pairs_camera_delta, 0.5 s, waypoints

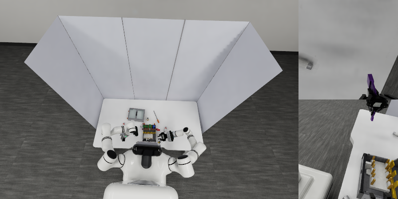R 105 396 1402, -74 33 59, -18 -94 30, 21. L -282 399 1385, -42 48 77, 17 87 -45, 3. Camera 1504, 1 -50 -87

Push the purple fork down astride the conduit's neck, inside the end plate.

R: position x=-126 y=-2 z=-6 rotation rx=-3.2 ry=-2.5 rz=-6.2 grip=-2 | L: position x=+2 y=-65 z=-38 rotation rx=+10.7 ry=+20.1 rz=-17.5 grip=-3
